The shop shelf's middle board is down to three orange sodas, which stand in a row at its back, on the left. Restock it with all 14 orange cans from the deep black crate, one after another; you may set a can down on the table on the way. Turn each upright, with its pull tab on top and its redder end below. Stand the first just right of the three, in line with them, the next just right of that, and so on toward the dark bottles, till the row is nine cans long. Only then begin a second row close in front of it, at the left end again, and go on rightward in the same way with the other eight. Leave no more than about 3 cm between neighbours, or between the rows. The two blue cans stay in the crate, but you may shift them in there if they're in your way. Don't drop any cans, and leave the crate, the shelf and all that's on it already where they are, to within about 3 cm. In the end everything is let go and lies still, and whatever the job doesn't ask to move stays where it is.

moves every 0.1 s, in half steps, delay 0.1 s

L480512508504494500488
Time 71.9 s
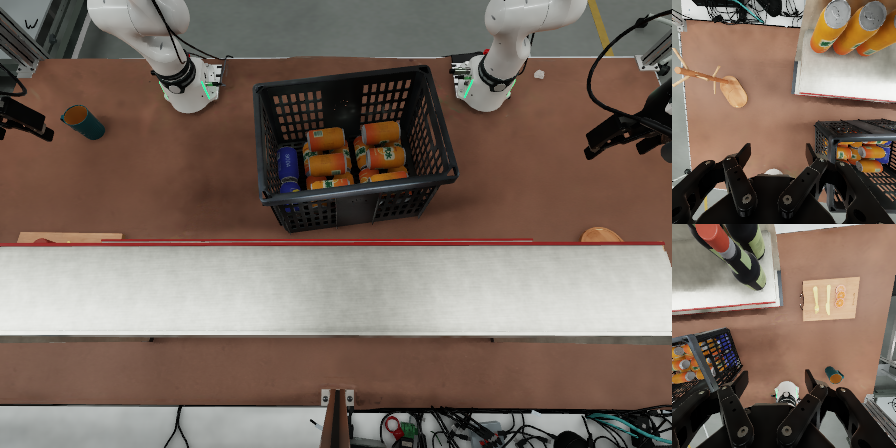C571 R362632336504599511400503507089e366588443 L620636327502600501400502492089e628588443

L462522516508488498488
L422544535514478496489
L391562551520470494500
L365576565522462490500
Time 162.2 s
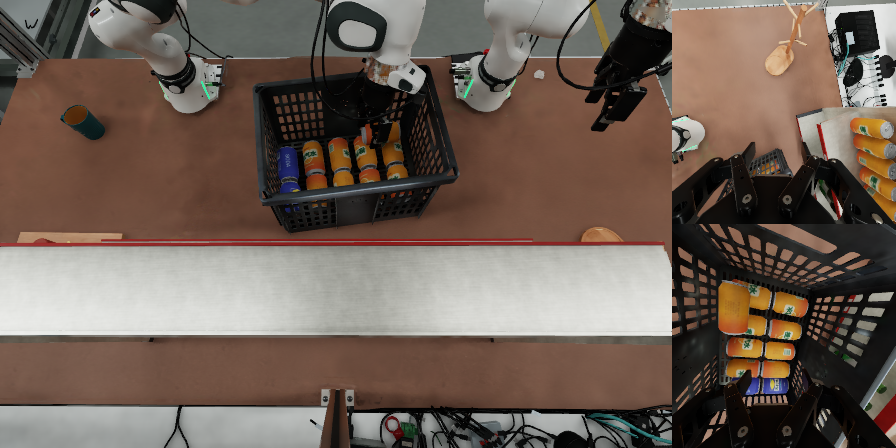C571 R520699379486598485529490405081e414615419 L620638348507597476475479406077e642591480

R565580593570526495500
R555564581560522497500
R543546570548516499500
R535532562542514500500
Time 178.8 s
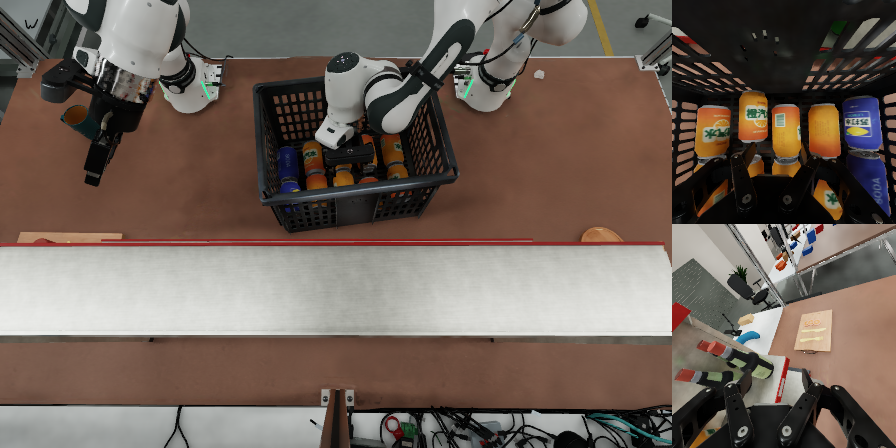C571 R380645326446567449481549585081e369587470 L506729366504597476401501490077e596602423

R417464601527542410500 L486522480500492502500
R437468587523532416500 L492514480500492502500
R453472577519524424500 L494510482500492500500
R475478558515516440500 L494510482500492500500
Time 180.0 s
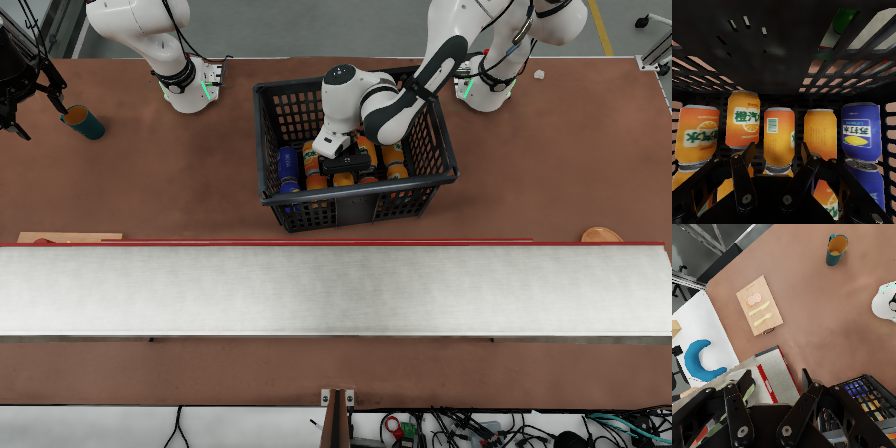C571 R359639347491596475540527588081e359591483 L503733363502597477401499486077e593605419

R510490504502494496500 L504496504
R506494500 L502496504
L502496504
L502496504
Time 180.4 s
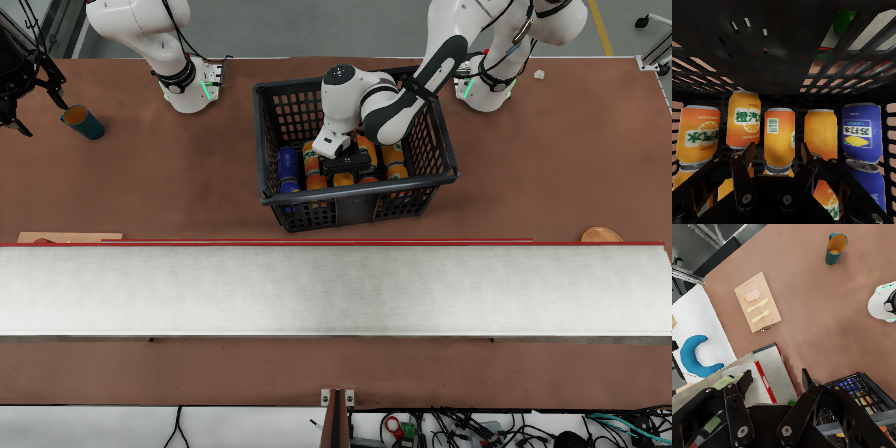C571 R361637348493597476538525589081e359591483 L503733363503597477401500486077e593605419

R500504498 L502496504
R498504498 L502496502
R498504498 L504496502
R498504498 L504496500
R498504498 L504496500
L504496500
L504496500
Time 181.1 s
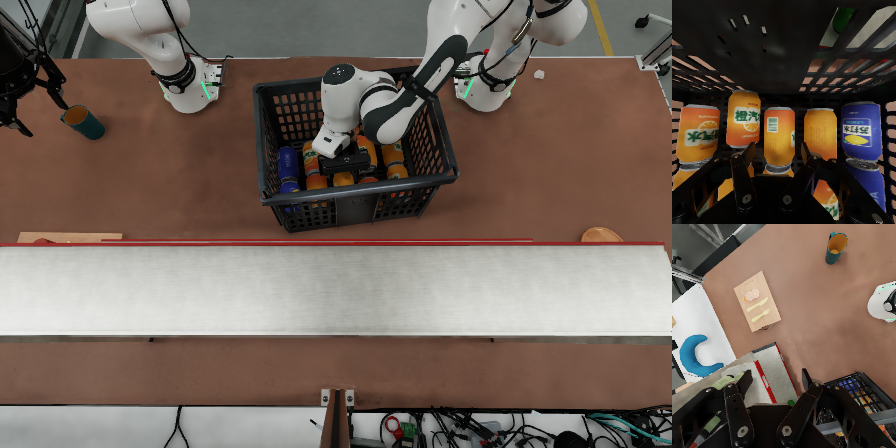C571 R361637348494597476538525589081e359591483 L503733364503597477401500486077e593605419

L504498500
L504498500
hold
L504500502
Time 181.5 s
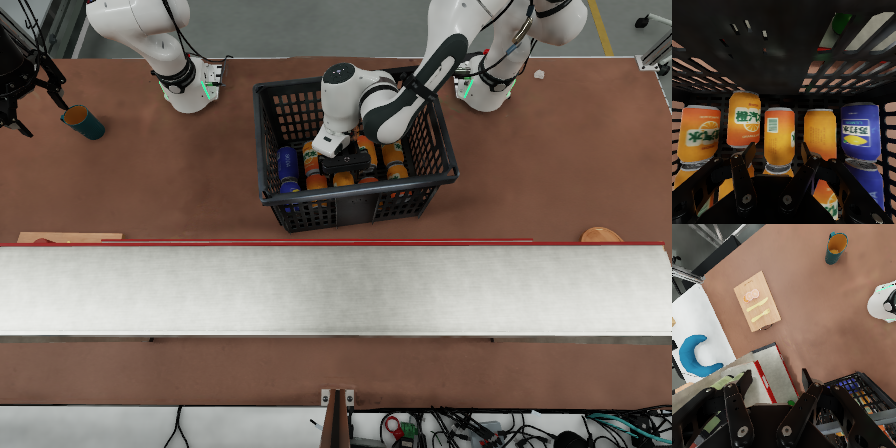C571 R361638347494597476538524589081e359591483 L503732364503597477401500486077e593605420

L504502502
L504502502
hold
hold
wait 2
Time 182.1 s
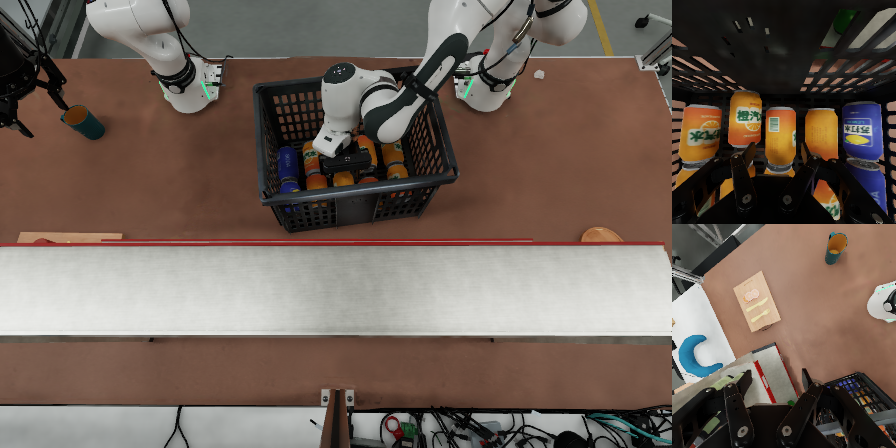C571 R361638347494597476538524589081e359591483 L504733364503597477401500486077e593605420

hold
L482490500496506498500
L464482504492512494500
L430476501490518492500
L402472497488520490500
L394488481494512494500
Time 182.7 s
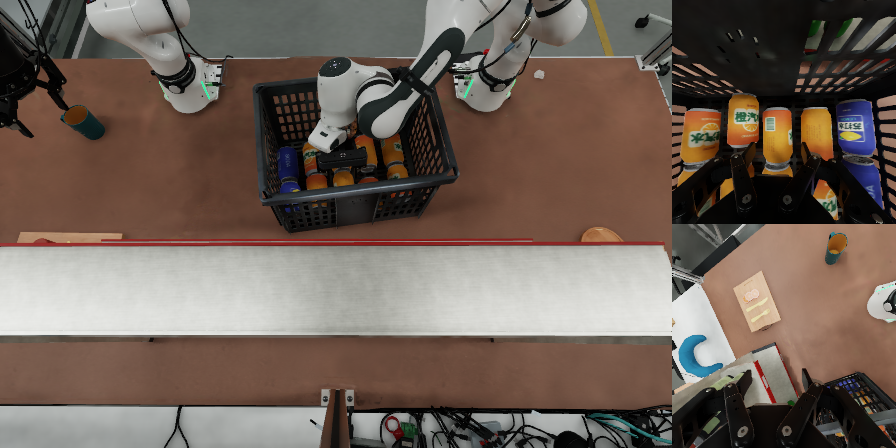C571 R361638347494597476538524589081e359591483 L499728364504596472400502492077e592606420

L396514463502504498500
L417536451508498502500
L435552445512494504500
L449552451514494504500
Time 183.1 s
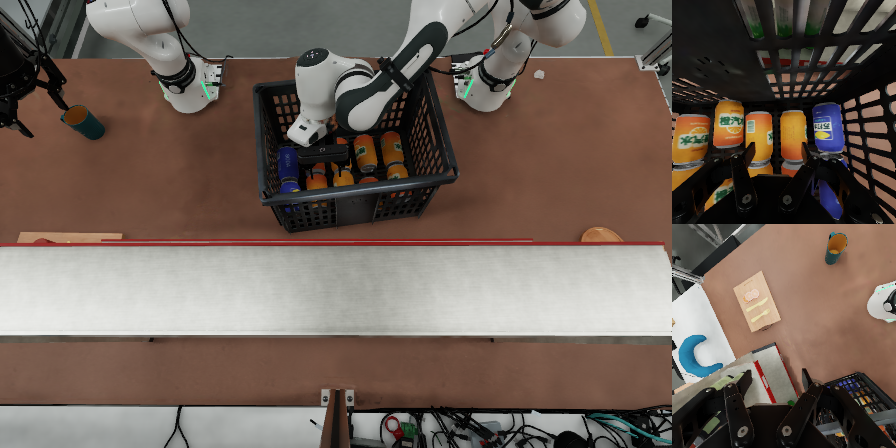C571 R361638347494597476538524589081e359591483 L489726360503595470400500491077e587610419

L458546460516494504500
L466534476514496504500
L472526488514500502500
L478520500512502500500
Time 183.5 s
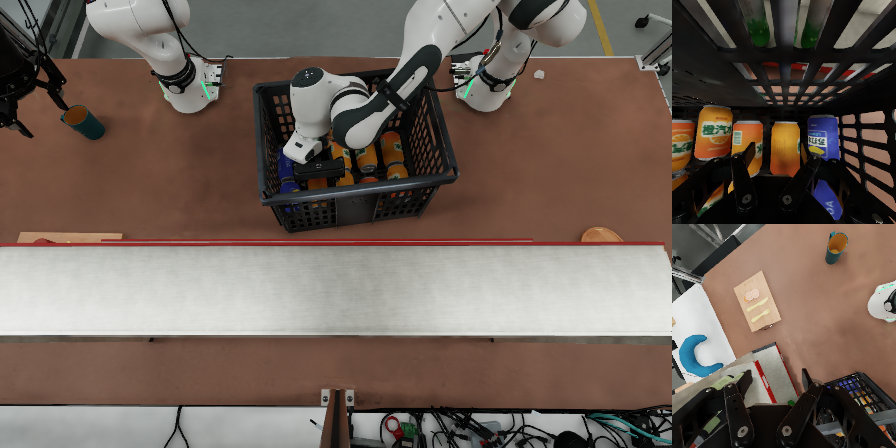C571 R361638347494597476538525589081e359591483 L486729355502596472401499487077e584615415

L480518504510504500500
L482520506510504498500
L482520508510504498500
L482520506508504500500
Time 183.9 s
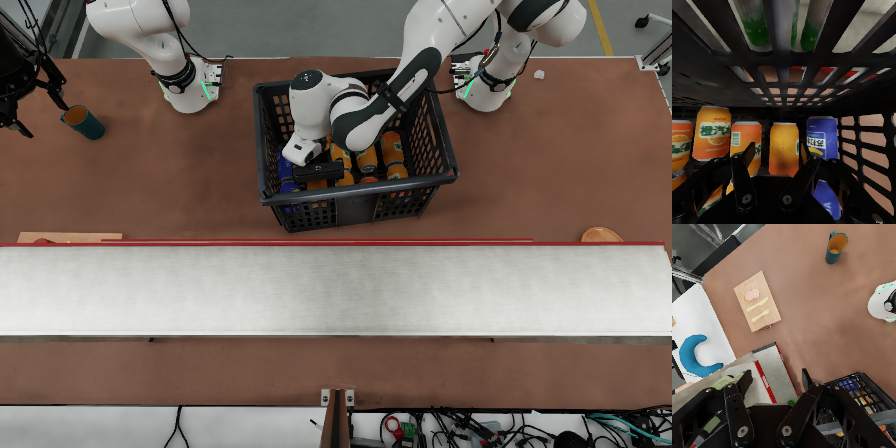C571 R361638347494597476538525589081e359591483 L485730354502597474401499487077e584616414

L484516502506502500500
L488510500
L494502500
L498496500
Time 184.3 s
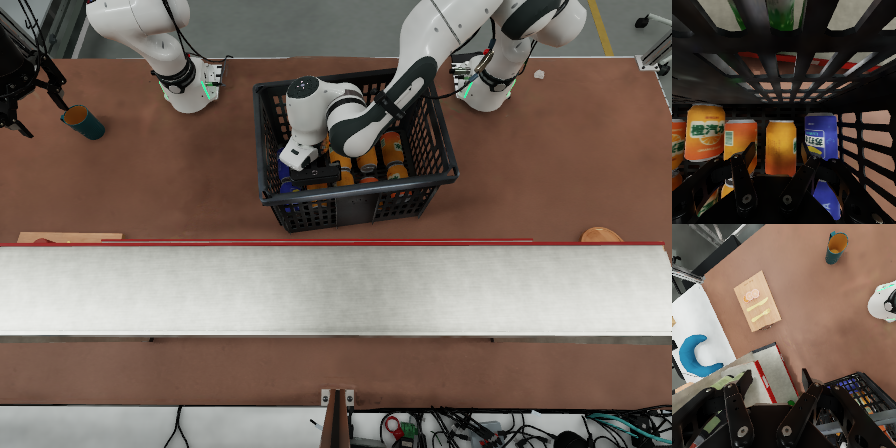C571 R361638347494597476538525589081e359591483 L483732355502597477401499488077e582618413

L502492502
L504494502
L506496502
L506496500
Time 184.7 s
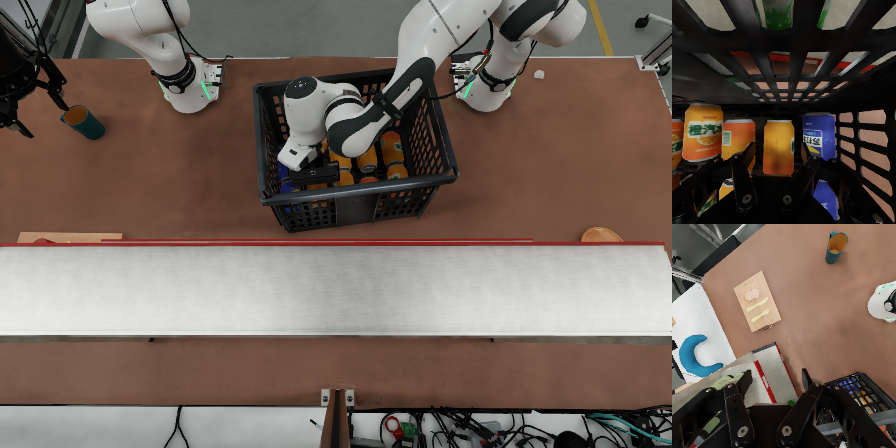C571 R361638347494597476538525589081e359591483 L483732355502597477401499488077e582619412

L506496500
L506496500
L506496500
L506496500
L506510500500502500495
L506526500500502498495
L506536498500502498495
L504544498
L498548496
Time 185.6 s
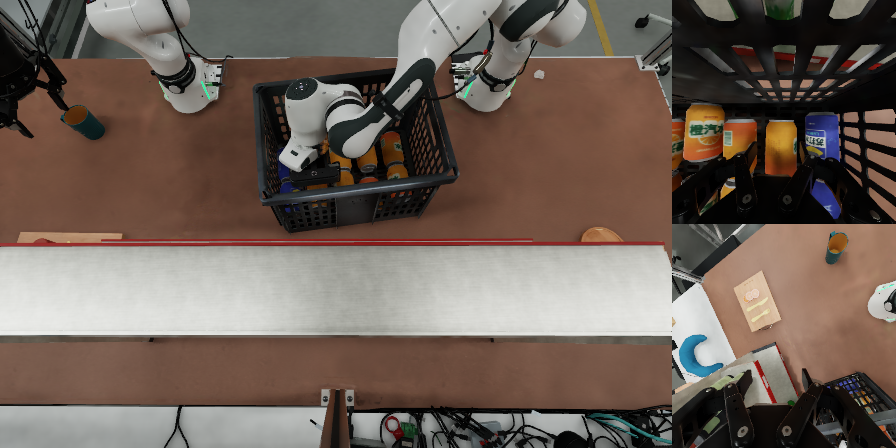C571 R361638347494597476538525589081e359591483 L484734355503597478401501488072e582619412

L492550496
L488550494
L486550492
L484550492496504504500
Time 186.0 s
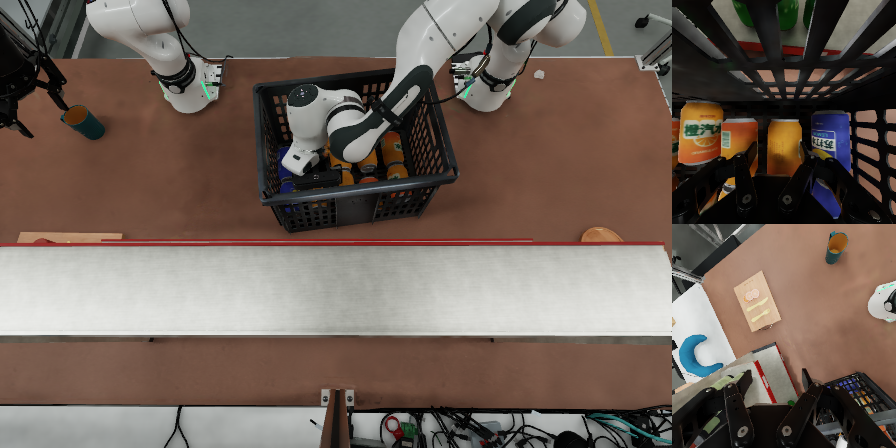C571 R361638347494597476538525589081e359591483 L485739356505598479401502488072e581621412

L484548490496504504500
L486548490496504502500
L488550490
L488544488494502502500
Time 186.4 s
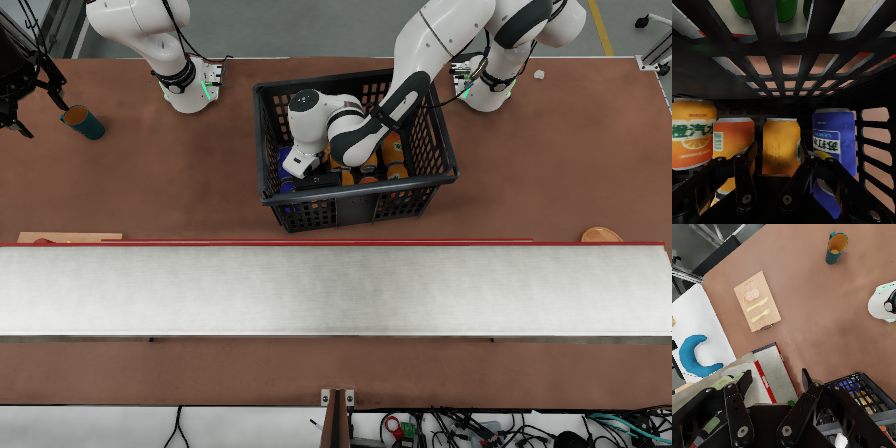C571 R361638347494597476538525589081e359591483 L485742356504598480401502489072e580622411

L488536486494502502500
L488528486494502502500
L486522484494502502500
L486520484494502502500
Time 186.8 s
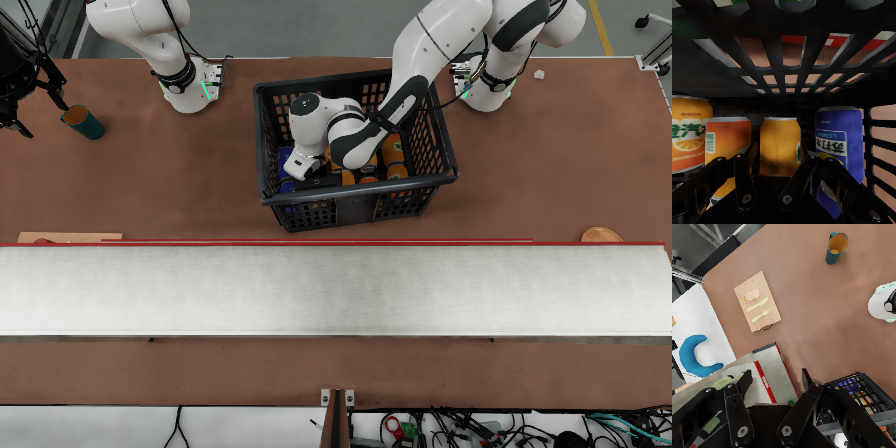C571 R361638347494597476538525589081e359591483 L485745356504598480401502489072e579624410

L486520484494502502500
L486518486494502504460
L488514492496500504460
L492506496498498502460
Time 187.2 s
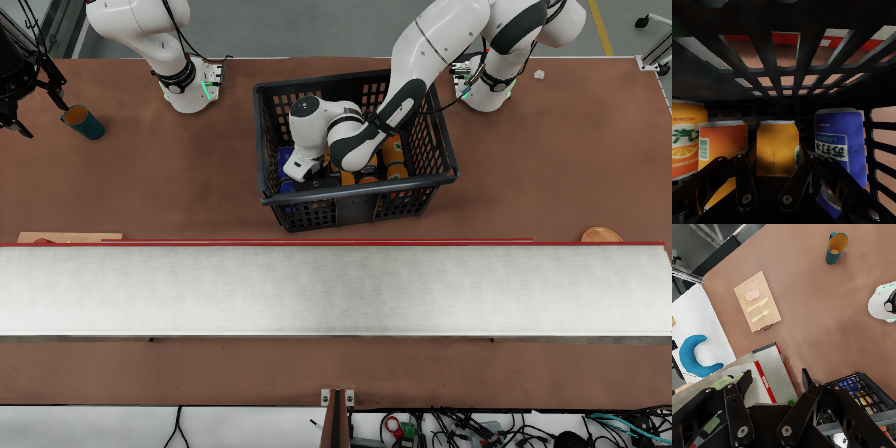C571 R361638347494597476538525589081e359591483 L484747355504598479400502491068e579625410

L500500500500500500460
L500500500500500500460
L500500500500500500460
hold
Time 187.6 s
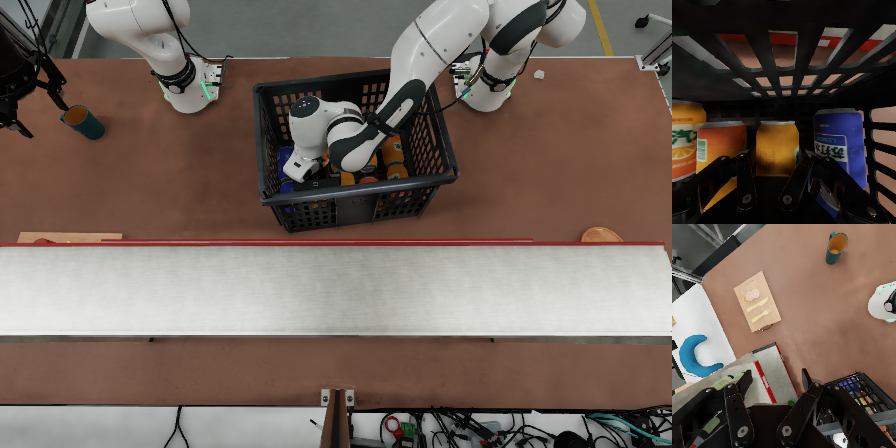C571 R361638347494597476538525589081e359591483 L484747355503598478400501491066e579625410

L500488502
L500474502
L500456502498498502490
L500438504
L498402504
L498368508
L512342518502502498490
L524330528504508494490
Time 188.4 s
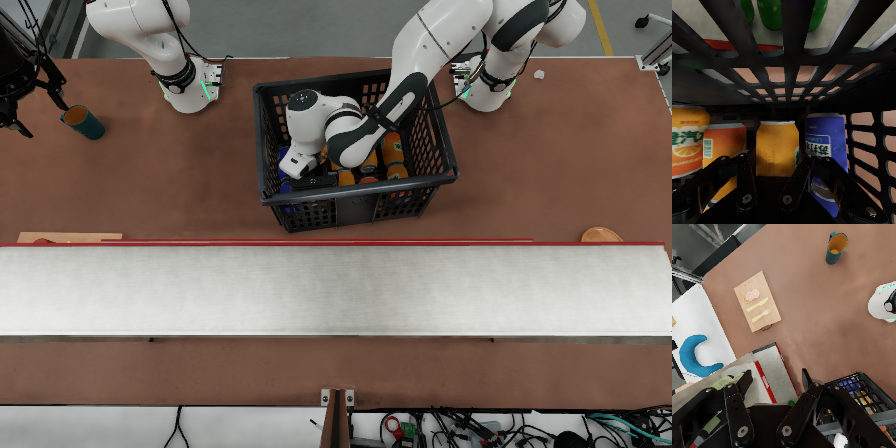C571 R361638347494597476538525589081e359591483 L482739353502597476400500490066e580622411

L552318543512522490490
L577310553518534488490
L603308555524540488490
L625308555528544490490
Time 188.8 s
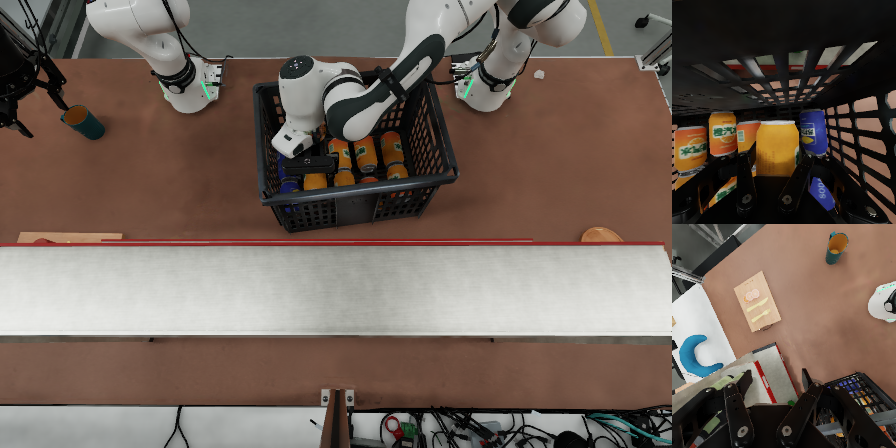C571 R361638347494597476538525589081e359591483 L484716356503598479400503501066e586613416

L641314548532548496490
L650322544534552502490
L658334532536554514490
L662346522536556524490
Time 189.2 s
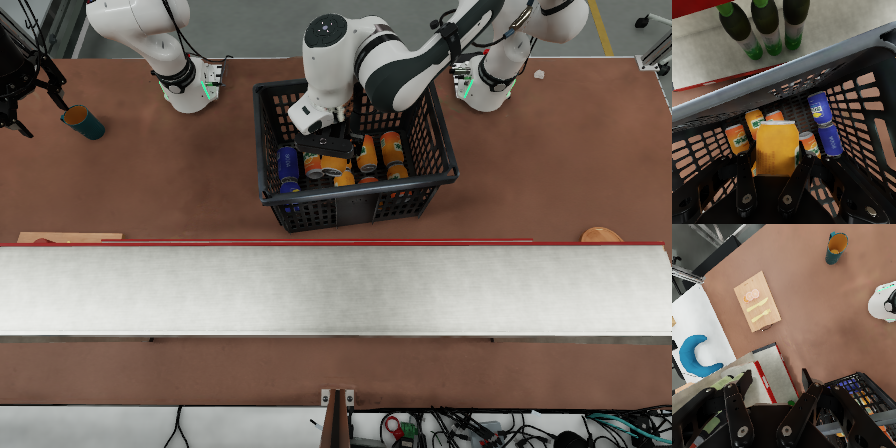C571 R361638347494597476538525589081e359591483 L500689359501600494403502525066e601600423

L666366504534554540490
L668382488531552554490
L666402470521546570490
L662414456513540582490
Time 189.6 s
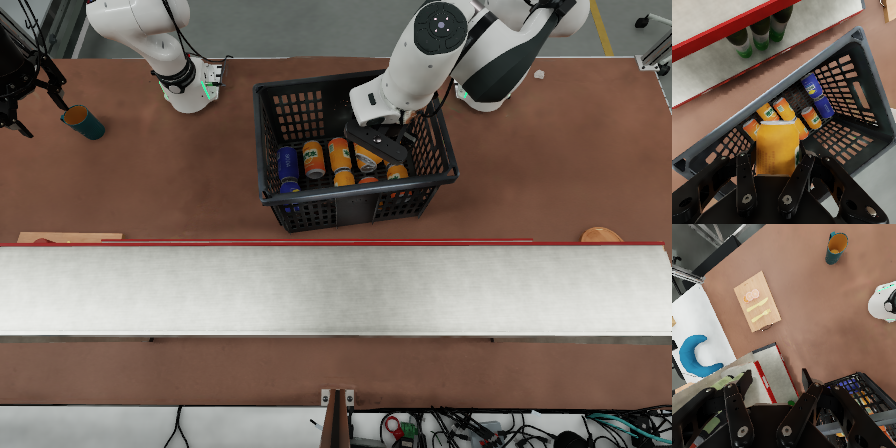C571 R361638347494597476538525589081e359591483 L523670354481597515416476549066e615592433

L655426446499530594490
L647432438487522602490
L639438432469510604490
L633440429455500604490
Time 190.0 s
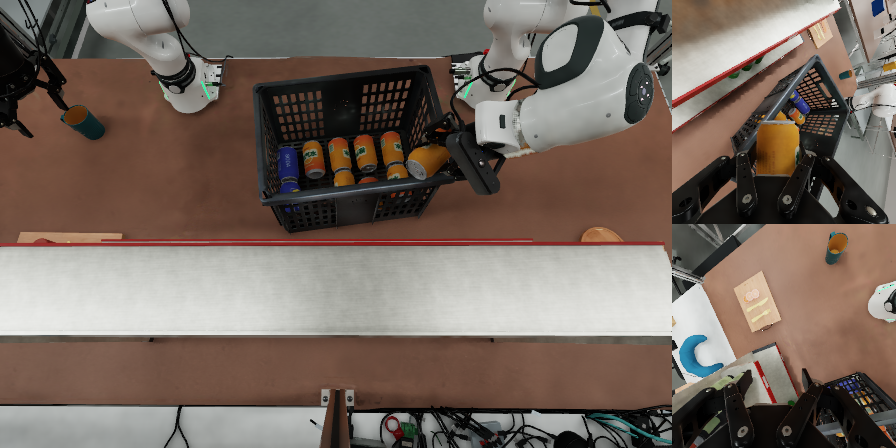C571 R361638347494597476538525589081e359591483 L548661340442578522445442560066e624589438

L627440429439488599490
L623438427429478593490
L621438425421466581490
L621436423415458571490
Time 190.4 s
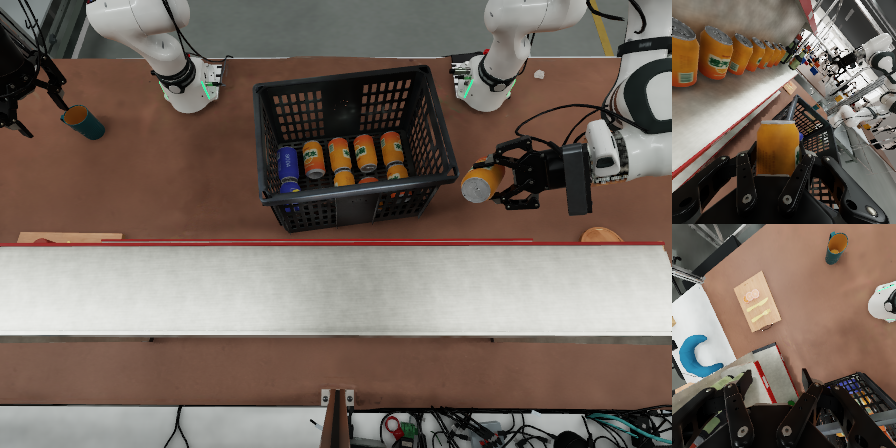C571 R361638347494597476538525589081e359591483 L571657323410544499471441575066e630589437

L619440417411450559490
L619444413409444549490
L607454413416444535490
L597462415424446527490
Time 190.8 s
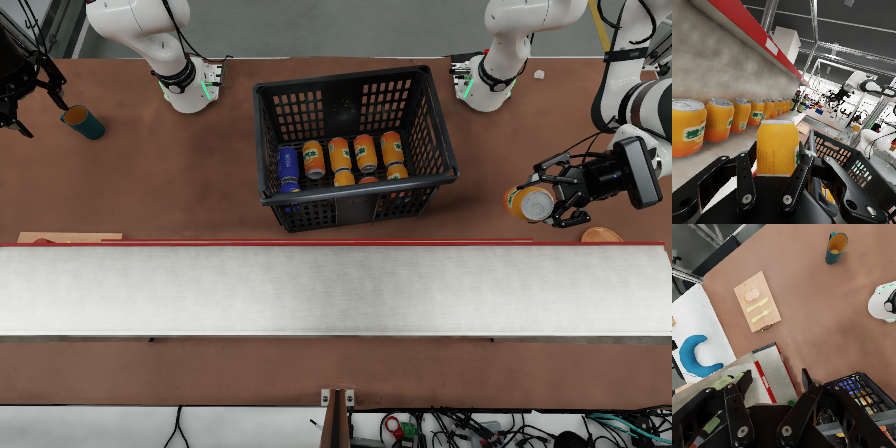C571 R361638347494597476538525589081e359591483 L590653308407509464463468587066e634589436

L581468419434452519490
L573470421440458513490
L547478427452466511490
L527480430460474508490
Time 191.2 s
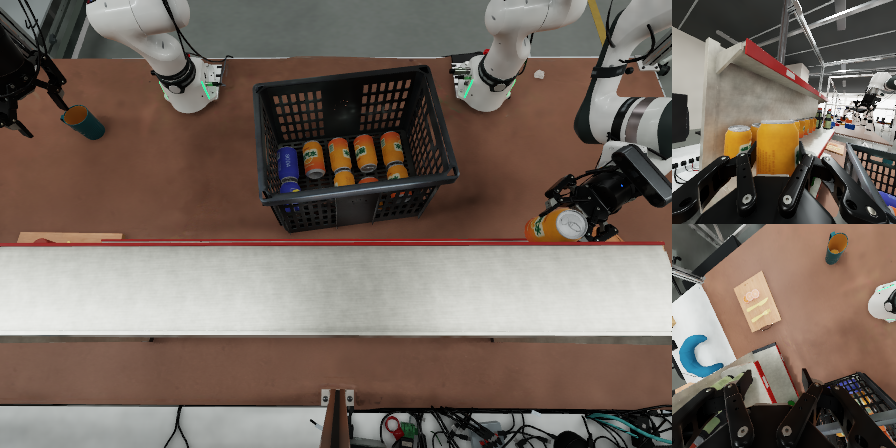C571 R361638347494597476538525589081e359591483 L601654296418490444445491583066e636591430

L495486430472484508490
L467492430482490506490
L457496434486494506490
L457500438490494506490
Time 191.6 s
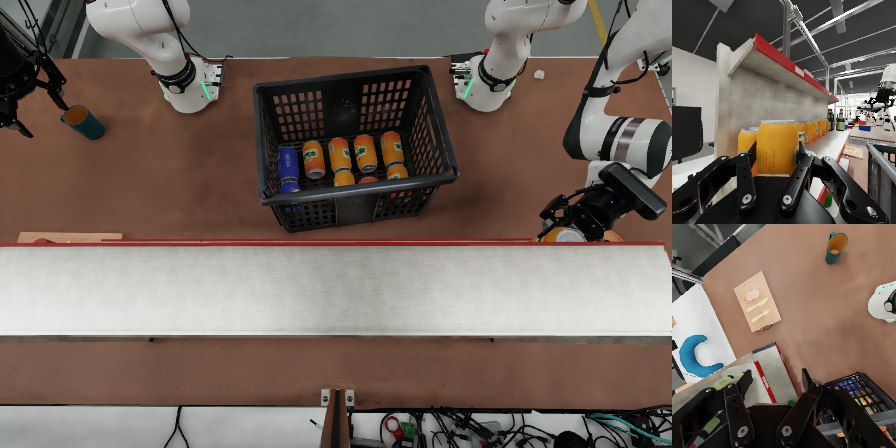C571 R361638347494597476538525589081e359591483 L600659288421484441440498580066e637595421

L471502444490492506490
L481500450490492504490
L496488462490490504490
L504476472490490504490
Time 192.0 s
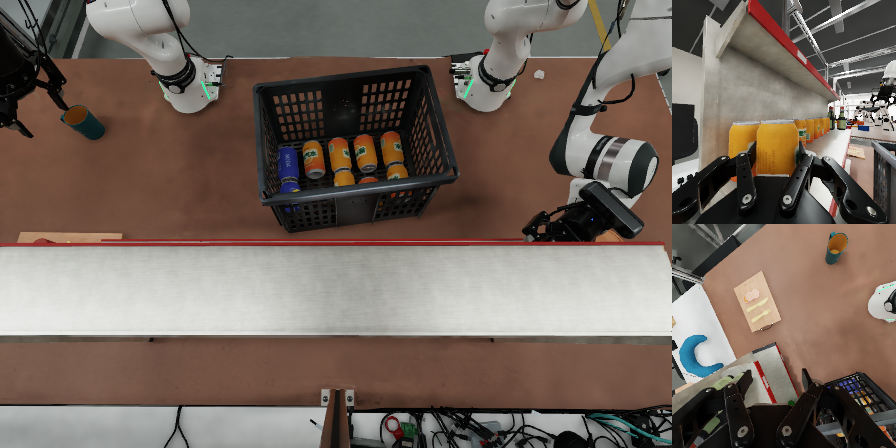C571 R361638347494597476538525589081e359591483 L593664282420483442441498581066e636599414

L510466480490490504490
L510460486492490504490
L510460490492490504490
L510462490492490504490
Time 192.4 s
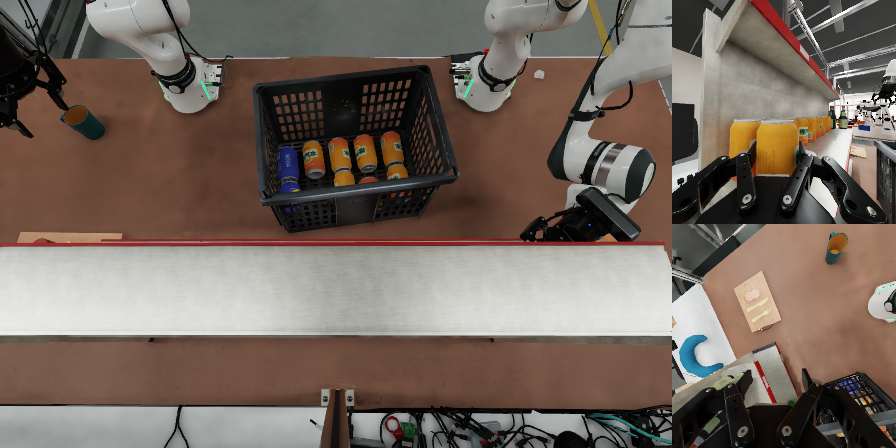C571 R361638347494597476538525589081e359591483 L593665280421482442441499581066e636600412

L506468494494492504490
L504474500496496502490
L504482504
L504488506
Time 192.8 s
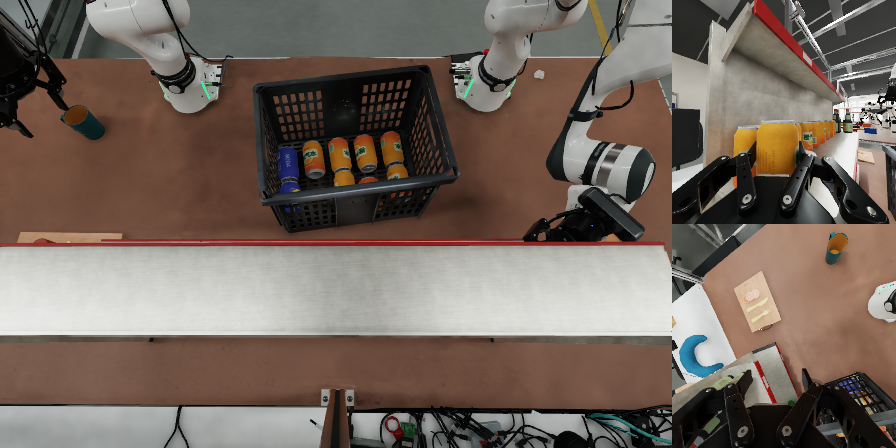C571 R361638347494597476538525589081e359591483 L593662278423479440439500579066e636600412

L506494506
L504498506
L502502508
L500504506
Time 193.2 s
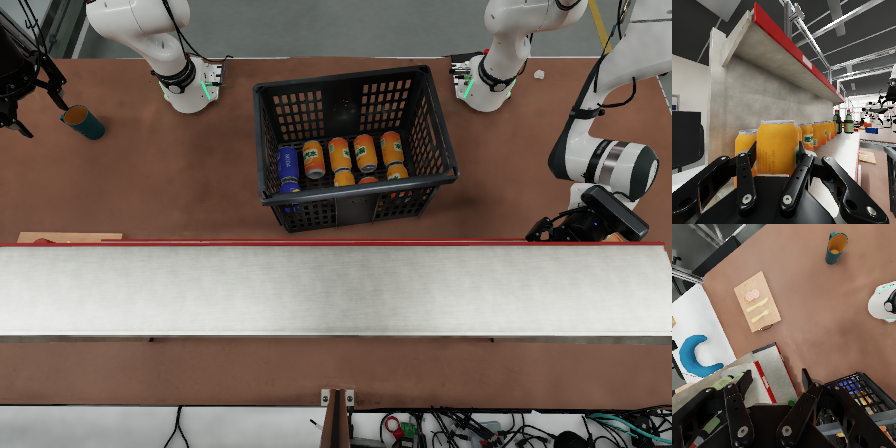C571 R361638347494597476538525589081e359591483 L594660278423479440438501579066e636599413

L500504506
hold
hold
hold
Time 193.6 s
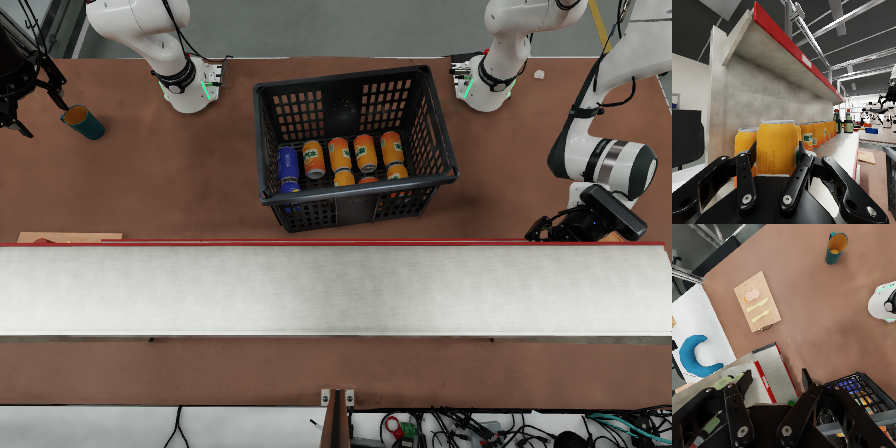C571 R361638347494597476538525589081e359591483 L594661279423479439438500579066e636599413

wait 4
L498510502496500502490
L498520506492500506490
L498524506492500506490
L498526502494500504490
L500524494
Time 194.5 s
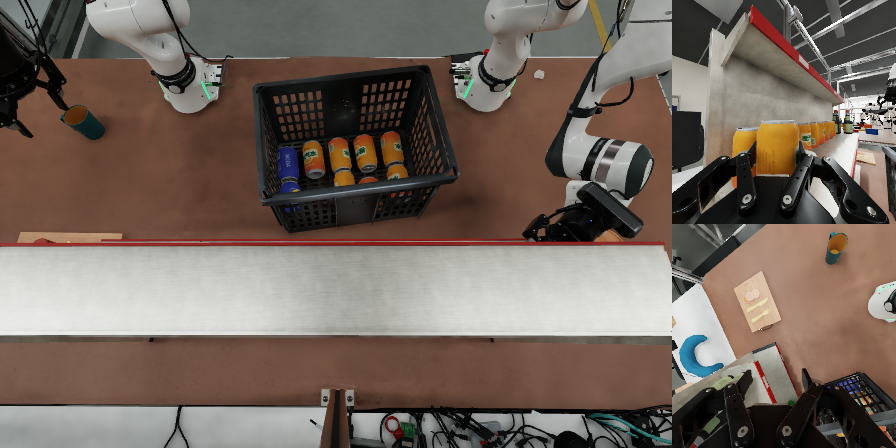C571 R361638347494597476538525589081e359591483 L594662280423478440438501578066e636599413

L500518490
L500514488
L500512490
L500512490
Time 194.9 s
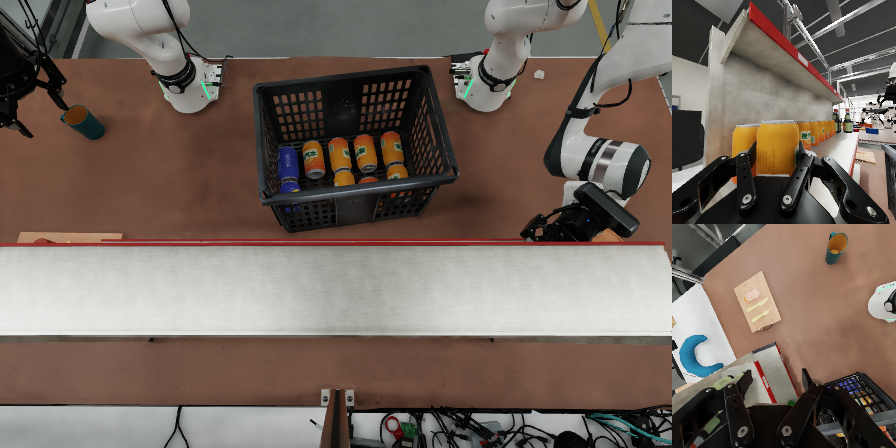C571 R361638347494597476538525589081e359591483 L594663281424478439438501578066e636600413

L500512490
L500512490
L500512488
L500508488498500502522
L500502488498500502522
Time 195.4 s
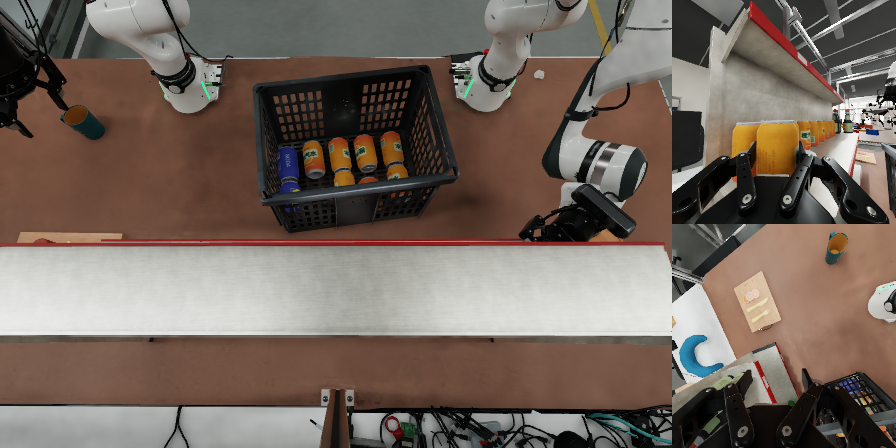C571 R361638347494597476538525589081e359591483 L594665281424476440438501578066e636601411

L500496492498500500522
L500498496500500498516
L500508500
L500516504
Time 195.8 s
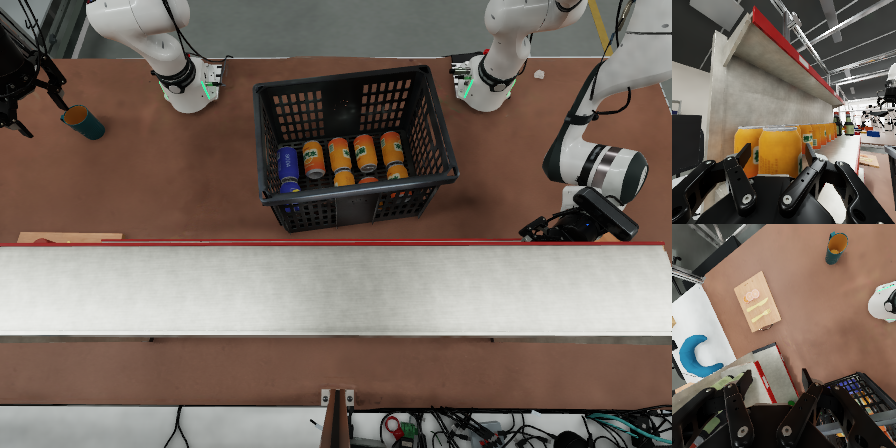C571 R361638347494597476538525589081e359591483 L594663279424474440438502578088e637601410

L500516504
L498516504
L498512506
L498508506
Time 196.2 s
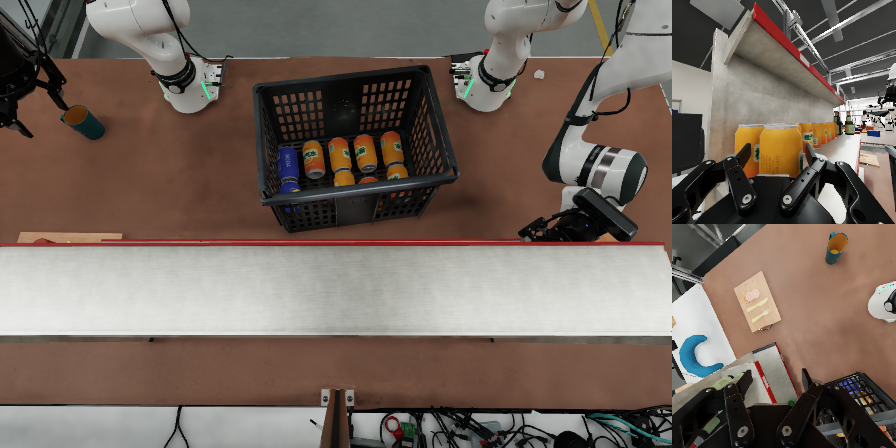C571 R361638347494597476538525589081e359591483 L594664279424475440437502578088e637602410

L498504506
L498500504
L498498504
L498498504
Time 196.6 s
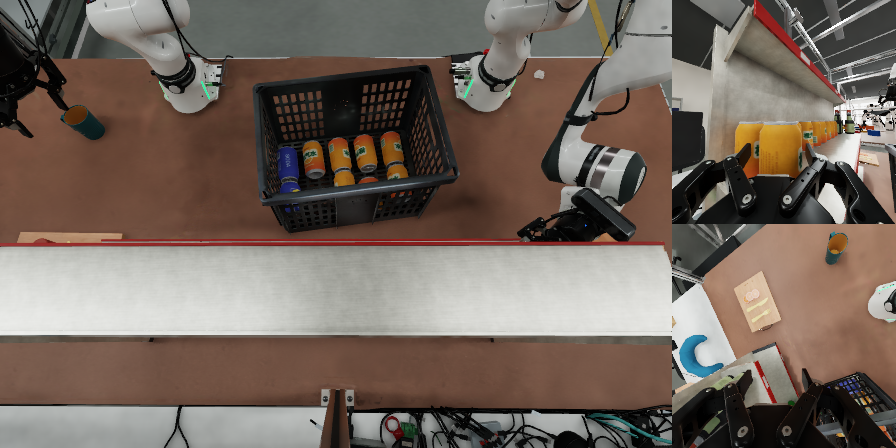C571 R361638347494597476538525589081e359591483 L594665279424475439437501578088e637602410

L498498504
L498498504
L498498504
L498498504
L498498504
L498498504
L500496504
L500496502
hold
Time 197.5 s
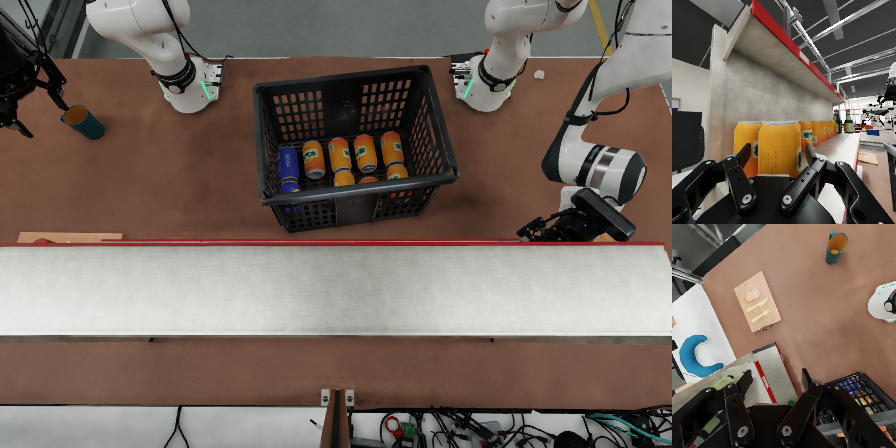C571 R361638347494597476538525589081e359591483 L594665279424476440438502578088e637601410

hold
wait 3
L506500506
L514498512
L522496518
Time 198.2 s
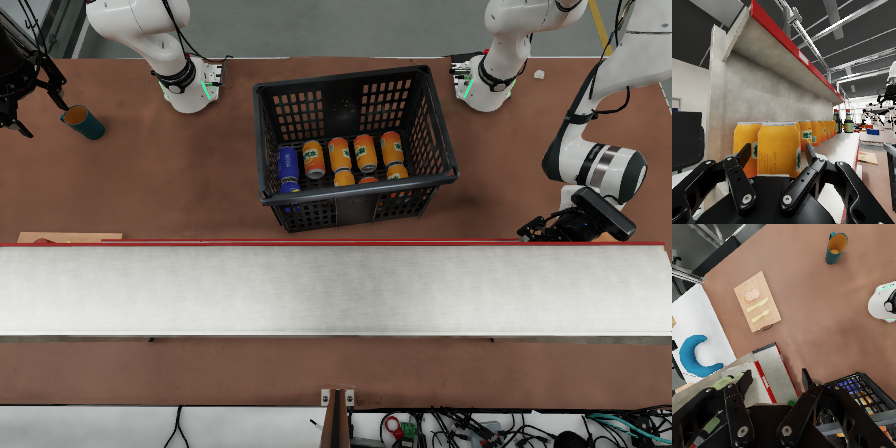C571 R361638347494597476538525589081e359591483 L594665280424476440438502578088e637601410

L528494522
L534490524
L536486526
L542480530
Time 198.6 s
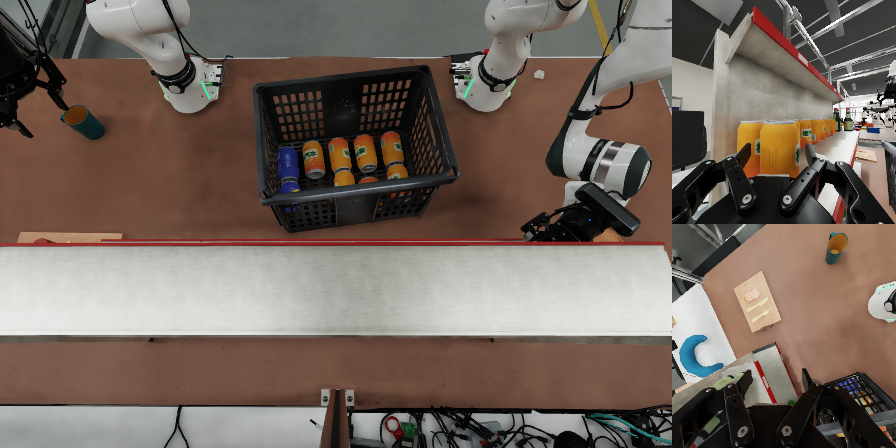C571 R361638347494597476538525589081e359591483 L597665282424478439437502578088e637600412

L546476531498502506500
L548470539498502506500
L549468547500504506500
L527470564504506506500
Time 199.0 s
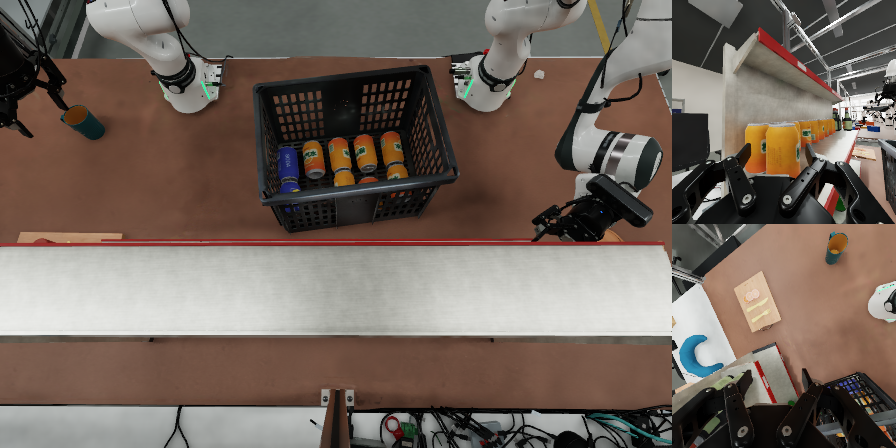C571 R361638347494597476538525589081e359591483 L603663286424478439437504577088e638598416

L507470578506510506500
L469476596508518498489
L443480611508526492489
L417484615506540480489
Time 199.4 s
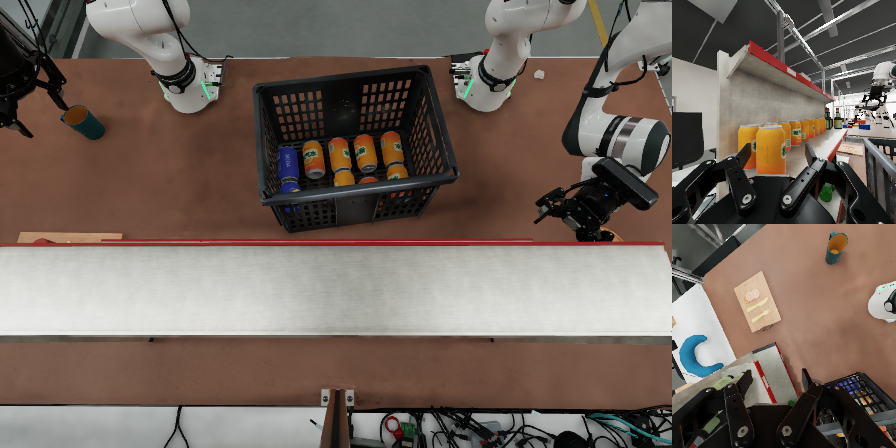C571 R361638347494597476538525589081e359591483 L602662297420481443442504581083e638594423

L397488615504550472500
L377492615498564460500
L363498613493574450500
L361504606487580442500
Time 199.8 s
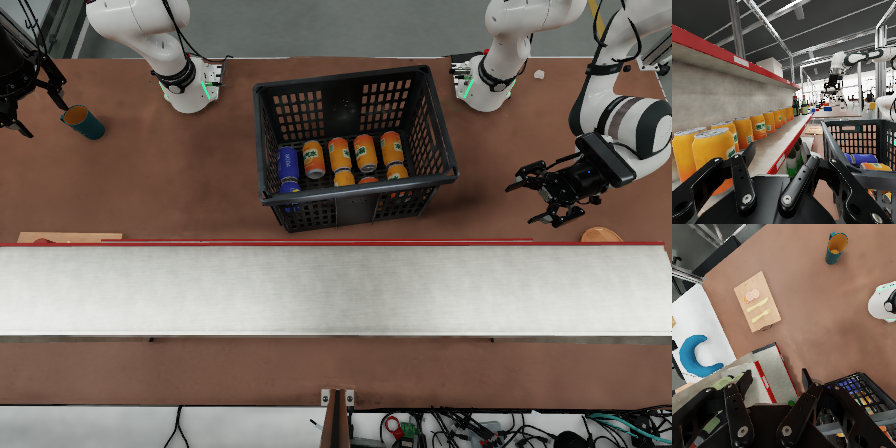C571 R361638347494597476538525589081e359591483 L587663317405498468468513594077e635591432

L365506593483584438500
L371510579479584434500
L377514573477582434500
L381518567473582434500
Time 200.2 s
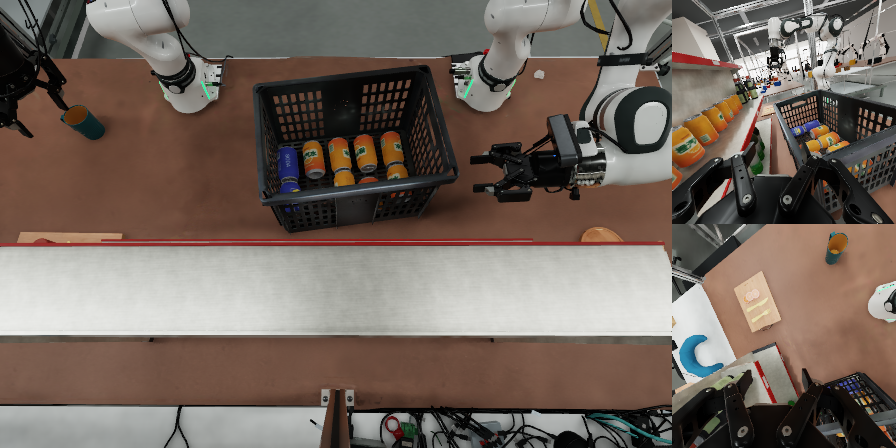C571 R361638347494597476538525589081e359591483 L567666336406532512520525595077e631589435

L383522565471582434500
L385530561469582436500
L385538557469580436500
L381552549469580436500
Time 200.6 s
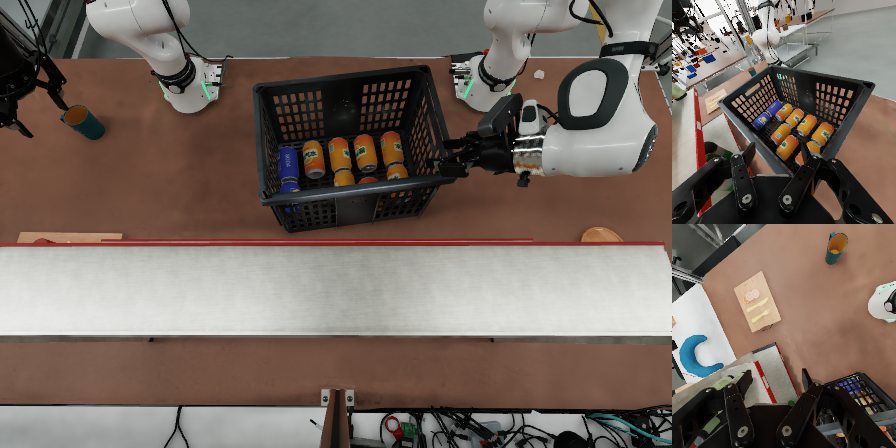C571 R361638347494597476538525589081e359591483 L550670351437568538568524569077e625590435

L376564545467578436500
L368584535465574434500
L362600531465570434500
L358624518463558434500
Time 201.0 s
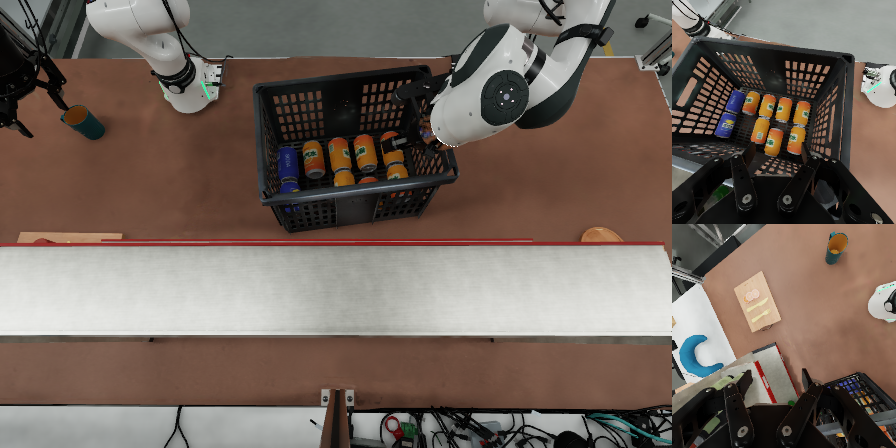C571 R361638347494597476538525589081e359591483 L535678361486592536595503530077e615592431

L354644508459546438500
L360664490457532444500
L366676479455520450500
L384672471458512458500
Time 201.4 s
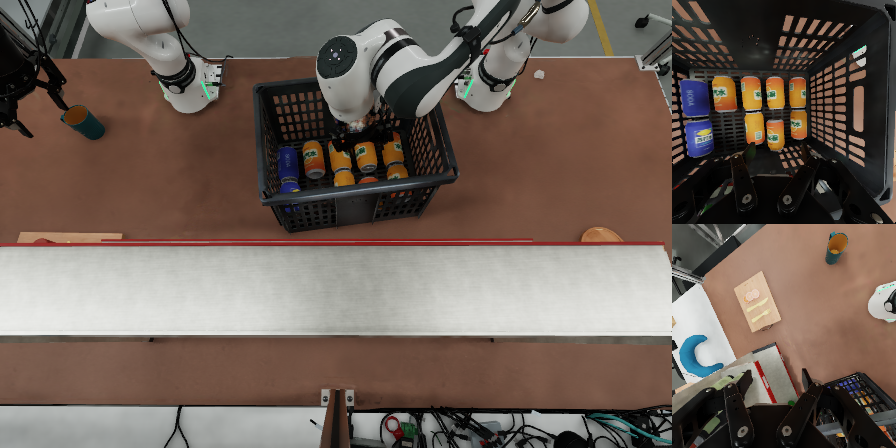C571 R361638347494597476538525589081e359591483 L516696365525597507596474506077e598602422

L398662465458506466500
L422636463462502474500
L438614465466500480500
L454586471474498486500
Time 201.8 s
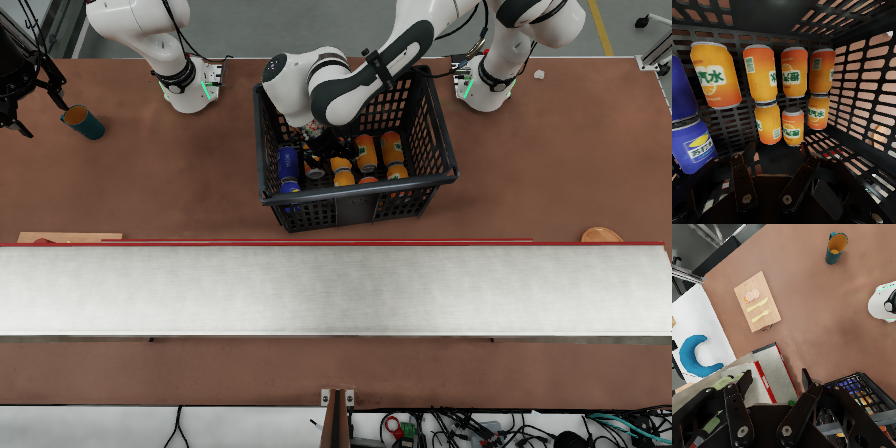C571 R361638347494597476538525589081e359591483 L501718363540590482592460506077e580617418

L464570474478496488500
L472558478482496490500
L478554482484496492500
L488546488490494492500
